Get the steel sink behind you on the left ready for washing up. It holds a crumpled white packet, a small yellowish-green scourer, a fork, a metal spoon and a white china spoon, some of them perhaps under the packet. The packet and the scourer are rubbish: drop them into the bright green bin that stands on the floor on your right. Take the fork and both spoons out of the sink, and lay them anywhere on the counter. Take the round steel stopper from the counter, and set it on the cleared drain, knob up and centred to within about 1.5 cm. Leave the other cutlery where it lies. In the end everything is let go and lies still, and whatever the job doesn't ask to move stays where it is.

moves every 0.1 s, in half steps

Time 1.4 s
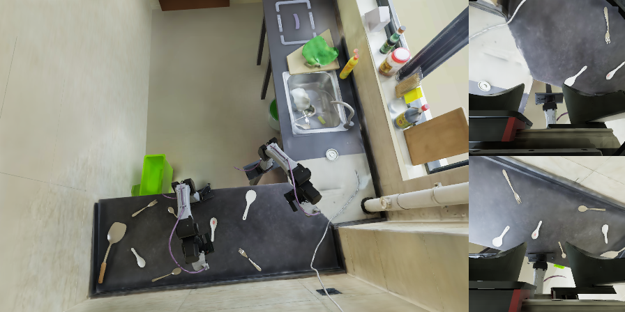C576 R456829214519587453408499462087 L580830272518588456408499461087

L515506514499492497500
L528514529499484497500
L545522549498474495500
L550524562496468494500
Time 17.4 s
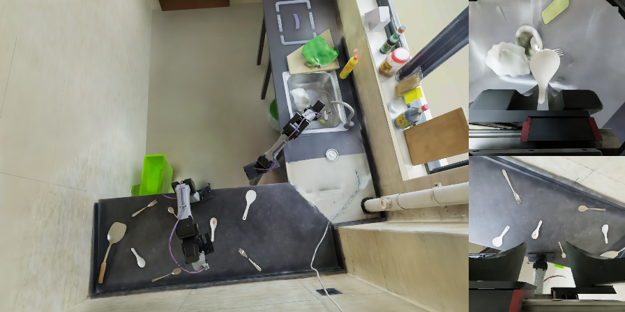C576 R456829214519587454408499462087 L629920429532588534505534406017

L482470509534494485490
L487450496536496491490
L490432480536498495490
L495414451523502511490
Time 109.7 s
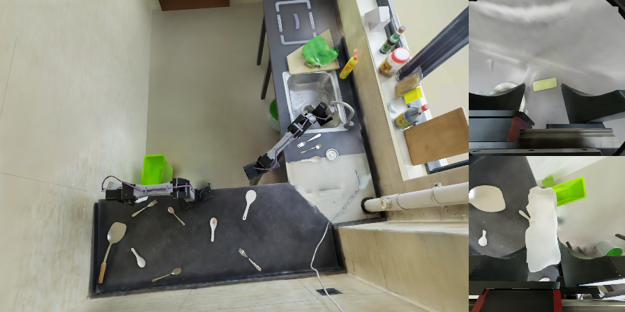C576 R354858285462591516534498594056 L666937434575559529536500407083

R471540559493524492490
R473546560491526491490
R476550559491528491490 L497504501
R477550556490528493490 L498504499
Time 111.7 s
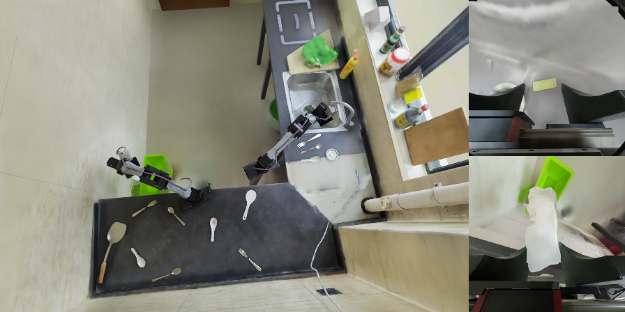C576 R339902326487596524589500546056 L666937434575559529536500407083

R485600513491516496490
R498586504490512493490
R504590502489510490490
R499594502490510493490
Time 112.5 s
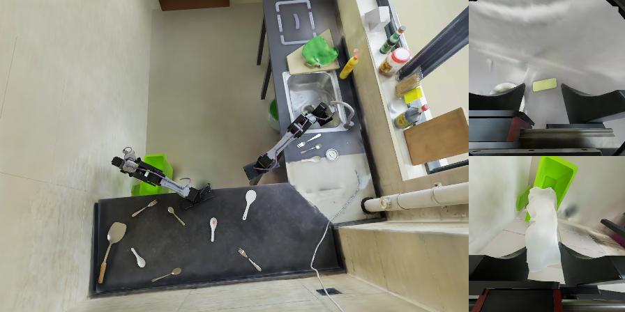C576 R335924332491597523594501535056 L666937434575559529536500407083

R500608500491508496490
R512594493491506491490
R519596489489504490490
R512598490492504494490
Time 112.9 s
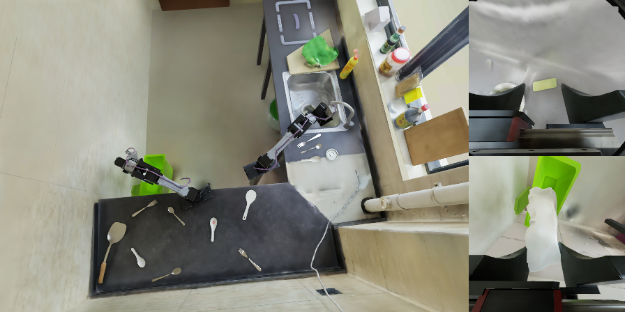C576 R334936334492597523595500532056 L666937434575559529536500407083

R508610493491504496490
R517594488491504491490
R523592485489502490490
R517584484492502494490
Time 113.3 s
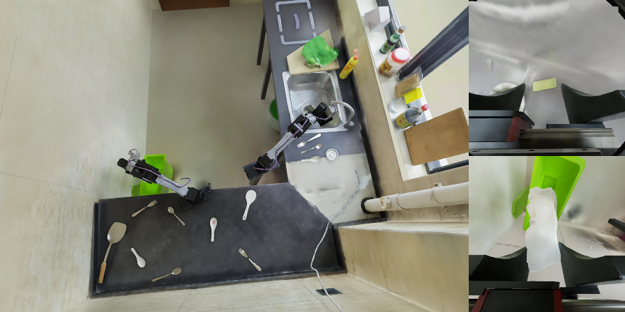C576 R334947335493597522595500530056 L666937434575559529536500407083

R511582486493500496490
R520578483492500494490
R522564482491500491490
R522558482490500493490
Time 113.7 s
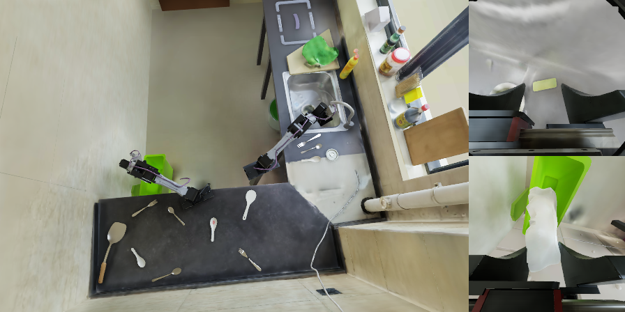C576 R333954335493597522596500529056 L666937434575559529536500407083

R520554483492500494490
R520554483492500494490
R523554480492498494490
R523554480492498494490
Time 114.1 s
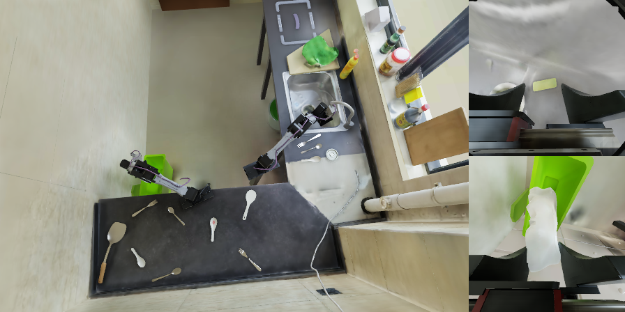C576 R333957335492597523596501529056 L666937434575559529536500407083

R523552480492498494490
R526554479491498491490
R526548479490498493490
R524542478492498494490
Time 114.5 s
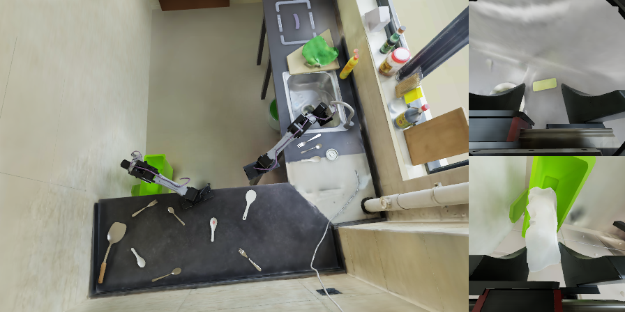C576 R333960335493597523596501529056 L666937434575559529536500407083

R524536478492498494490
R526536479492498494490
R527536477491498491490
R527536477491498491490
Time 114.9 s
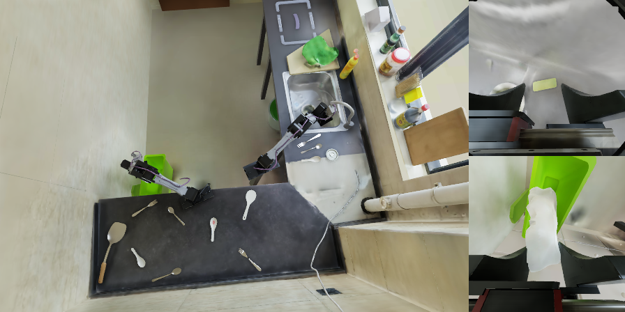C576 R333961335493597522596500529056 L666937434575559529536500407083

R526532479492498494490
R517520484494498495490
R512508490
R510506494
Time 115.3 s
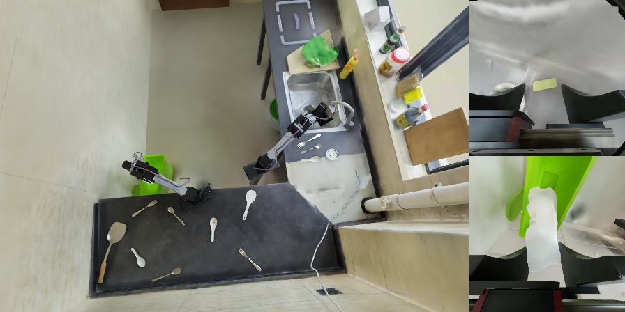C576 R334963334494598520596500529056 L666937434575559529536500407083

R510506494
R510506494
R509506495
R509504495
R509504495
R506502496
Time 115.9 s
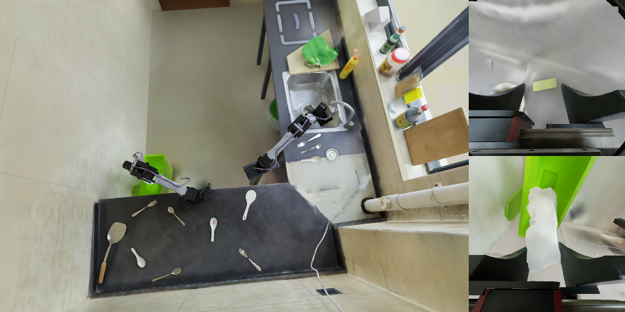C576 R335964333495598519596499529056 L666937434575559529536500407083

R504500497
hold
hold
R504514500 L500518500
R506530501 L503538499
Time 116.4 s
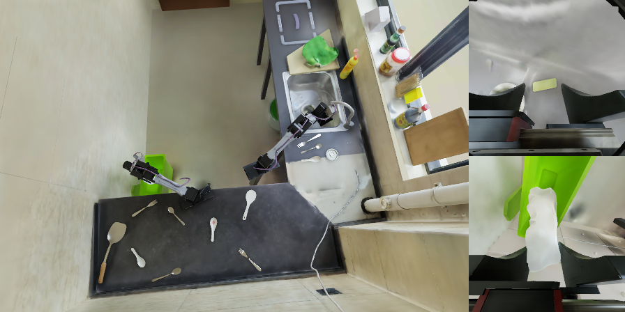C576 R336965333495598519596499529056 L666938434575559529536501407083

R508544502 L504552497
R505552503 L507552499
R499546506 L512528503
R492536512502500505490 L516504508
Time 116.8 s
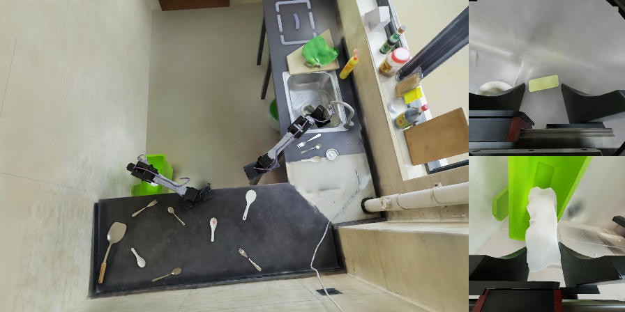C576 R341975331499598517595496529056 L665947433575560529536500407083

R481516515503500508490 L512506503
R472498520505500509490 L509510500
R467490522505500512490 L507510499
R465488521505500512490 L504510497
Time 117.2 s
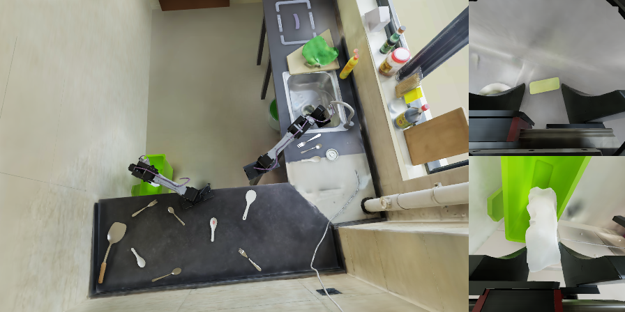C576 R341977330499599517595496529056 L666947434575559530536501407083

R468488520505500509528 L504510497499500502473
R472488517503500508528 L503510495497500501473
R474490516504500506523 L503510495497500501485
R492496507 L503510495
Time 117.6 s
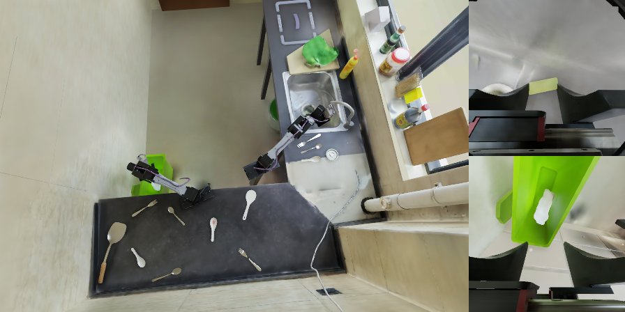C576 R338976333496598519596499529082 L666947435575558530536501407061

L503510495
L501510494
L499510493499502502506
R501486498501492503500 L495490491497502501500
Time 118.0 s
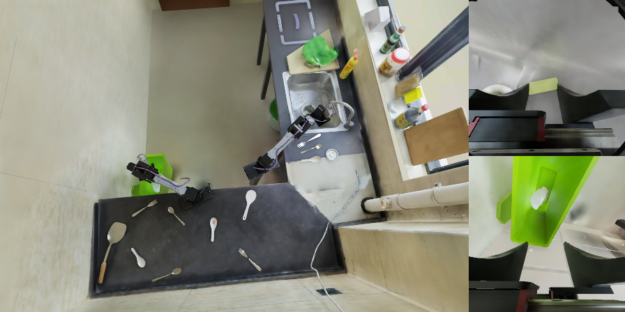C576 R337975333495598519595499530082 L667947435576558530536501407061

R504474497503484504500 L493470492
R509454491503472504500 L478436489489504499500
R508430488503462504500 L466404488484508497500
R496408489505452509500 L453370492479510488500
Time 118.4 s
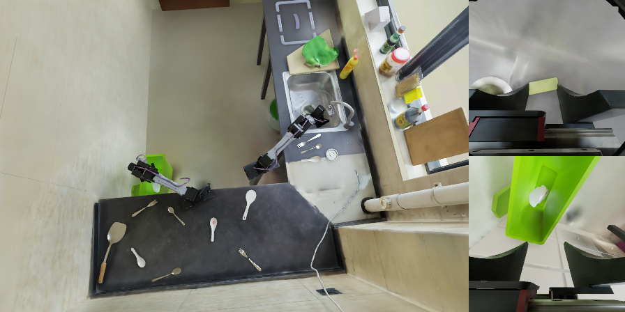C576 R340971332492598519591499541082 L662946429573565521534493406061

R493400488505446512500 L445338509482512478500
R495428487504460506500 L464348527492508476500
R503436481503458504500 L461342525492510471500
R510434476503454504500 L446352505482514473500
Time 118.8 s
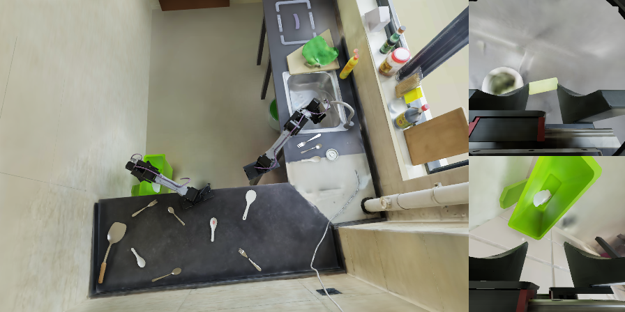C576 R340960332485597519581501559082 L653932430578562512531479407061

R511420468504448506500 L427354485472520471500
R500406469505444509500 L421342493473520464500
R493430474503456508500 L448364501486514469500
R496434467503454508500 L453366486491518469500
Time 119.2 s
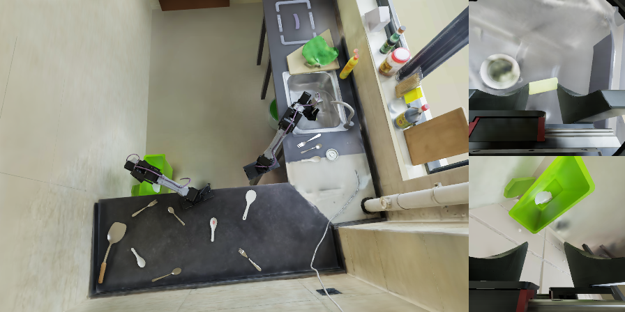C576 R340949331478596518566501575082 L640920428583555497525459412061

R508434457502452505500 L443366466488522470500
R509420449502444505500 L439360439488528470500
R500408451503440508500 L439350439494526466500
R503412448501442507500 L454360440505524467500
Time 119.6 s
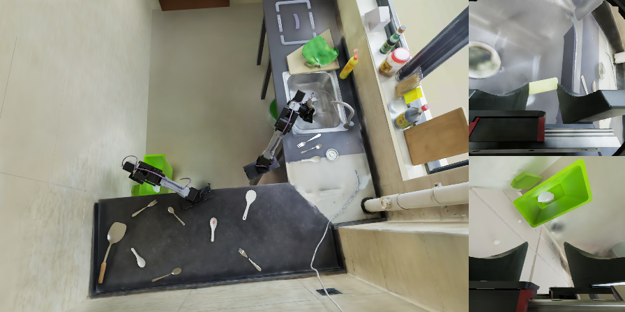C576 R340938326471595514546501589082 L631907417586547481513443419061

R508424446502446505500 L467376439512524470500
R513440451501454503500 L477400447514520476500
R514448449499458502500 L481418457517516479500
R514452453499464502500 L484428465518512482500
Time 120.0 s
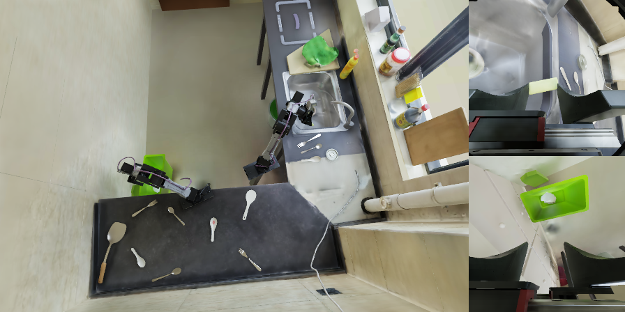C576 R341928322467594509527500596082 L627898408587541473503442419061

R512456452497466501500 L486434469519510485500
R510460456496472503500 L490436475518510486500
R509474462496478503500 L494444486515506487500
R512478466497482501500 L496450494515506487500
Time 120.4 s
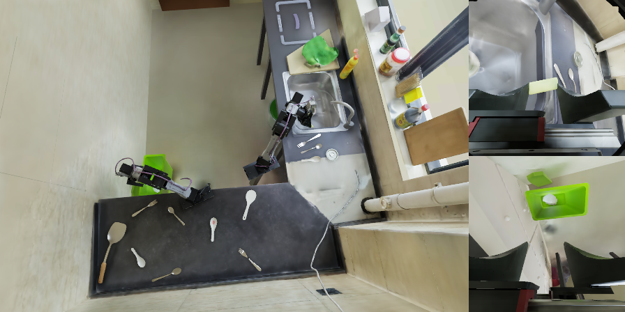C576 R341923319465593506516499599082 L626896405587541472500443418061

R515482465496484498500 L497454496515504487500
R514480462496484500500 L498454499515504487500
R511476463496484503500 L498454499513504486500
R511476463497484501500 L500452500515504487500
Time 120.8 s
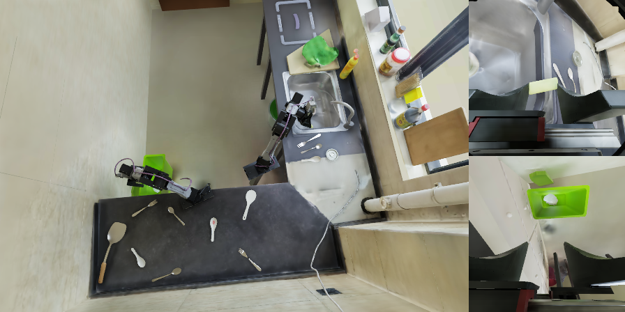C576 R341921318464593505511499599082 L625895404587540471499444417061

R511476463496484500500 L499458502512502488500
R512484466496486500500 L498470504509502491500
R510488471496490500500 L497488501
R509490473496492500500
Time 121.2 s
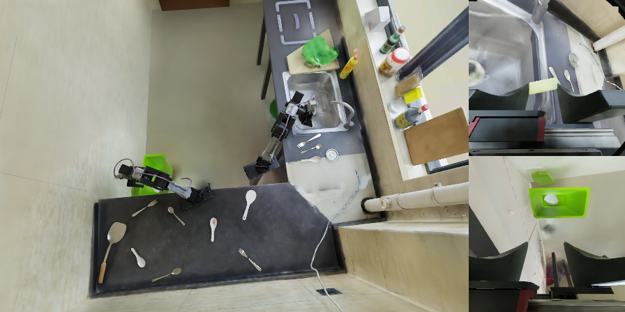C576 R342919317464593503507499600082 L626889404589537472494449414061

R509492473496494500500 L498504499
R509492473496494500500 L498504499
R509492473496494500500 L498504499
R506494478497496501500
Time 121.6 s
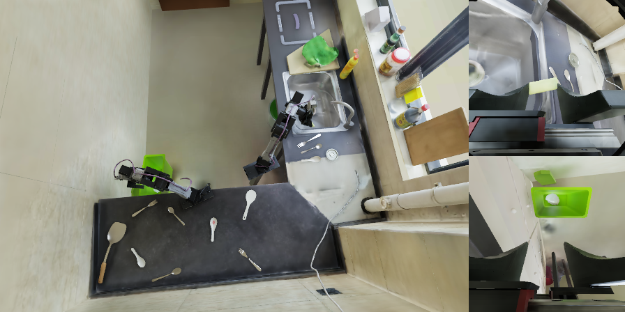C576 R342918314464593502505500600082 L626889404589537472494449414061

R504496487
R505500494
hold
hold
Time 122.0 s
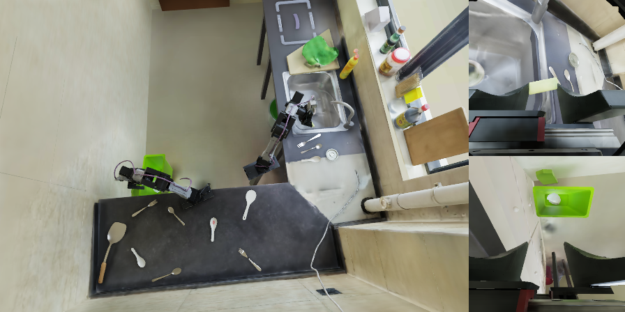C576 R343918313464593501504501600082 L626890404589537472494449414061

hold
hold
R501482489499490502500 L494492475502502501500
R504466478501480503500 L489482450505506503500
R507450463501472503500 L488470429511510501500
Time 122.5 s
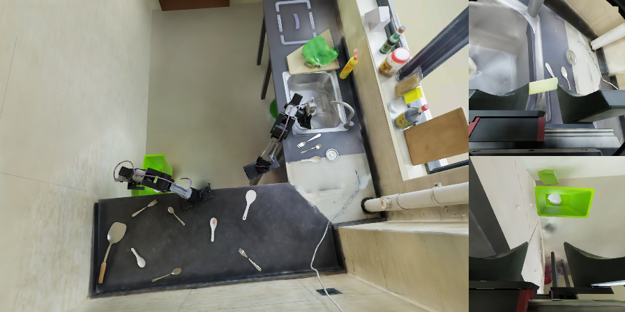C576 R344915311464593499499501600082 L623890399588538470495446416061

R508444457503466504500 L491460427521514499500
R509446455503466504500 L495464420523516498500
R508468470501474503500 L499480448521512499500
R510468465502476501493 L496486449522510500500
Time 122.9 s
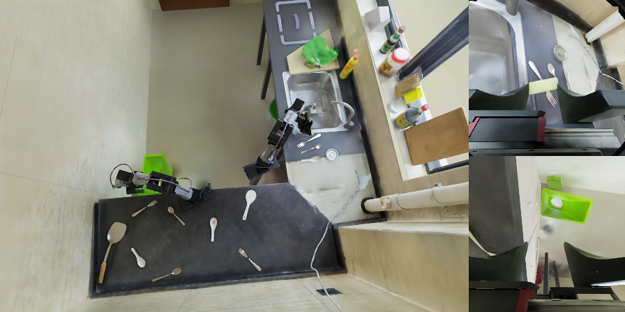C576 R344906304462592495484499599081 L622884387586539467489452413061

R519464456501474498493 L491488440523510502500
R520452441500468500500 L490484424526512502500
R509460458501474503500 L497482447523510498500
R510464456501478503500 L496488449523510498500
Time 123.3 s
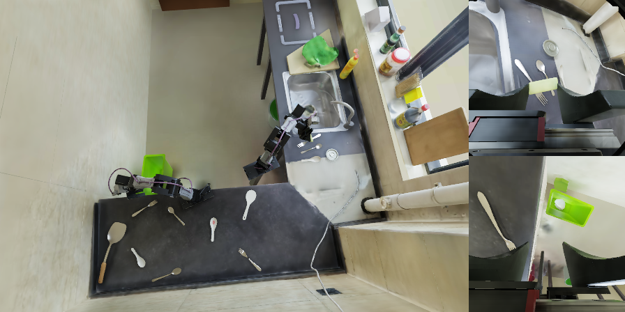C576 R347898296463592489471499596076 L620880375584542466484460410061

R518468449501478498500 L491492440522512500500
R522458437500476500500 L489490423524516501500
R514468453500482500500 L495490446522512500500
R513472451499482502495 L492494447520512501500
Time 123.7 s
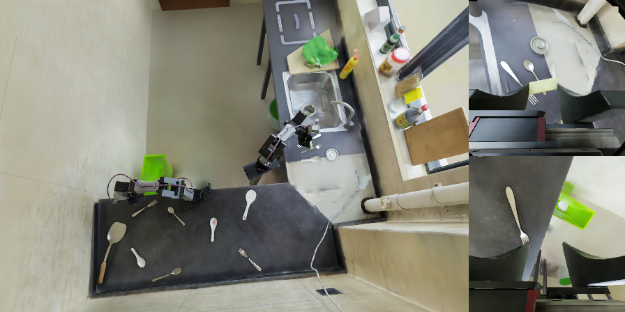C576 R351892286464592485460499592075 L618878364582544464476469408061

R515476443500482500495 L490500439519514503500
R517470428500478500500 L487498422520516501500
R512476448500484500500 L491496445518512500500
R514478449500486500500 L491500446516512499500
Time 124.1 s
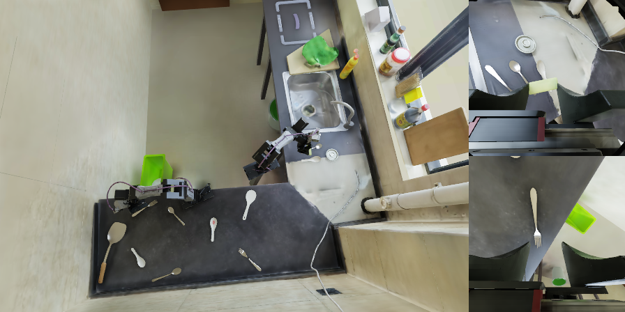C576 R354888275466592481449499586071 L616876352579546460468476408061

R516478441500484500500 L489502441515514501500
R518472426500480500500 L484504423515518501500
R509478449502488501500 L491500446511514501500
R509478449501488503495 L489504446510514503500
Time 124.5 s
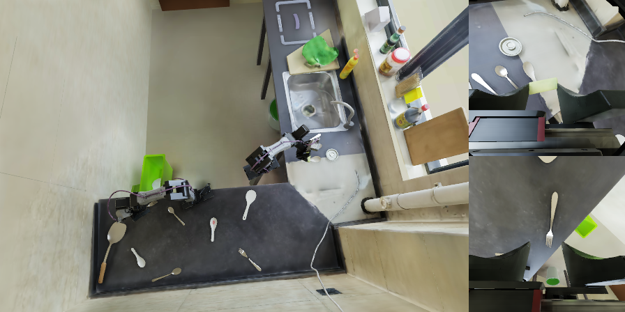C576 R359885264470592477439500579070 L613876341576547455458482411061

R510474443501488503495 L486510438510516503500
R517468428501484503500 L480510421510520503500
R507472450500490504500 L486506446508512502500
R505472449499490506500 L486510446507512504500
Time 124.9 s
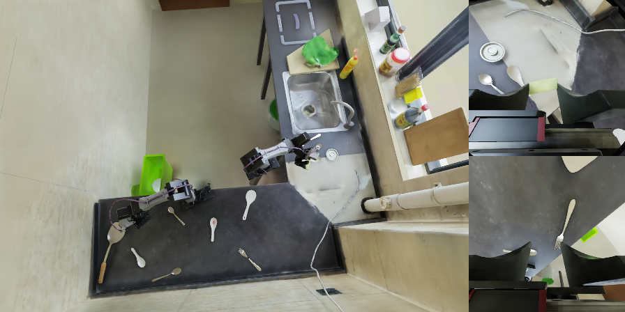C576 R364883254473592473430501572067 L610876329570549448448486416061

R510470443499488506500 L483514438506514505500
R520468427500482504500 L479514425506520505500
R509470449500490504500 L487510449505512504500
R511472450499490506494 L487512449505512503500
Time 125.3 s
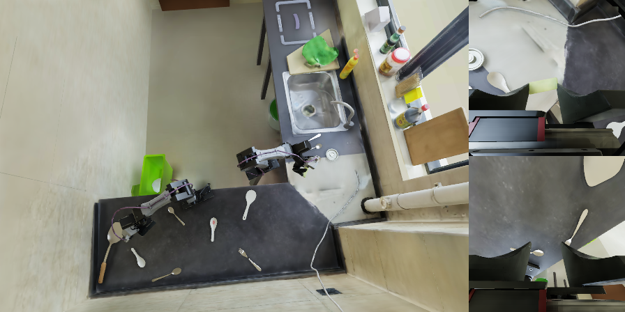C576 R369881244476592470422501563066 L607877317563550441438487423061

R517472446499488506494 L484514441505516503500
R529470432499484506500 L477516429505520503500
R516474450500490504500 L486512451505512503500
R519474452500490504500 L483512452505512503500
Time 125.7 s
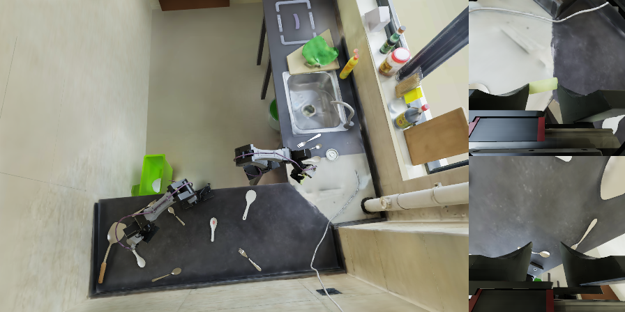C576 R376880234480592467416501554061 L603879306554552434428488431061

R525474448499488506500 L481514444506516501500
R536472435499484506500 L472516431506522501500
R522474451499490506500 L481514453505514503500
R525474454497490505495 L482512455506512501500
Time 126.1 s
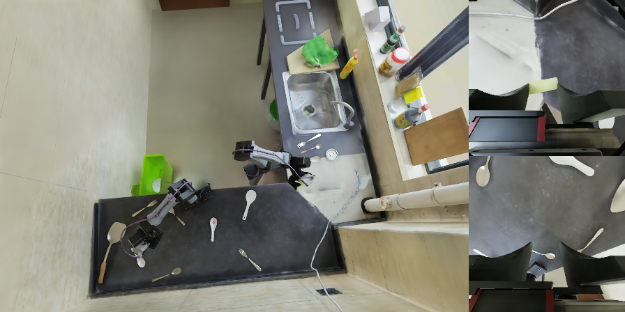C576 R384878226483592465410500543061 L598881295545553428419488442061

R533476451497488505495 L481512448507516499500
R546474442497484505500 L472516435507522499500
R531476455498490504500 L482516455506514501500
R532476458498492504500 L481518457506512501500
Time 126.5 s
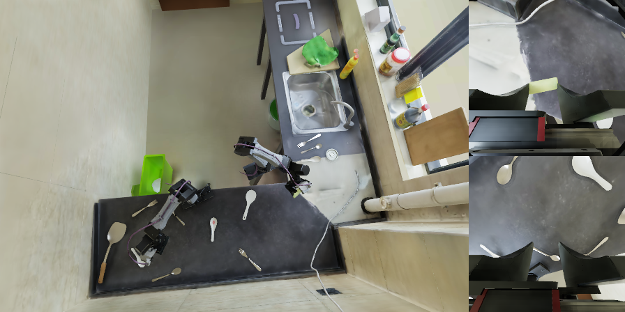C576 R393877218488592463405500533057 L593881285535553423412491454061

R540476455497490505500 L479520452507516499500
R552476448497484505500 L472520439507522499500
R535478459497490505500 L481518457507514499500
R536476462496492505495 L481518457507514499500
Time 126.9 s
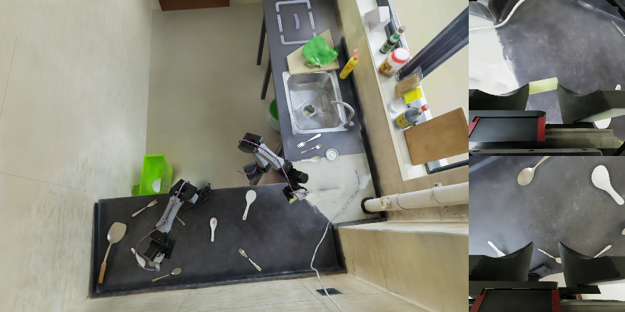C576 R403876212492592461402500522056 L587884277524554420406492466061

R545478462496490505494 L479514447506516496500
R560476454496484505500 L471516437508522497500
R540476464496490505500 L483512454506514496500
R541476467496490503500 L486504451505514494500
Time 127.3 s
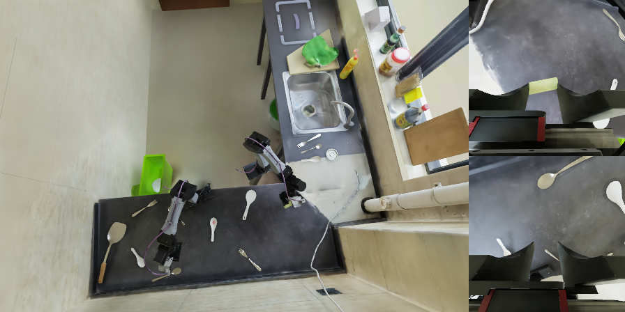C576 R414875208496592460401500511052 L581888268513557419403492479061

R549480468496490503500 L485500439503516490500
R567480464496484503500 L475502428503522490500
R546482469496490503500 L490494444500514491500
R547480472496492505500 L488496443500514491500
